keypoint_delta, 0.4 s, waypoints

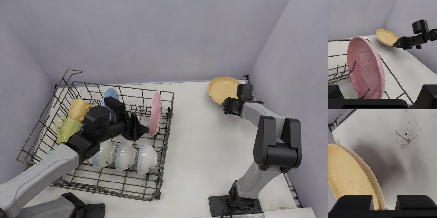R 293 775 565, 10 80 60, -21 60 -77, 6. L -82 647 361, 74 35 57, 67 -37 -64, 44. Camera 844, 0 82 57, 100 0 0

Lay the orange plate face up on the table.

R500519501499502496501496505 L514505510496503503502500496
